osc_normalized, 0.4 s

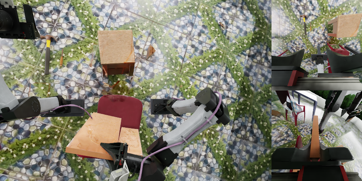R -156 70 309, 26 96 -7, 91 -22 35, 22. L 269 353 324, 47 1 -88, 0 -100 -1, 87. Camera 3 23 865, 11 -14 -98, -1 -99 14

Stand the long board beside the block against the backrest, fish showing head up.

[-0.051, 0.001, 0.028, 0.042, 0.031, 0.009, 1.00, 0.000, 0.000, 0.000, 0.000, 0.000, 0.000, -1.00]
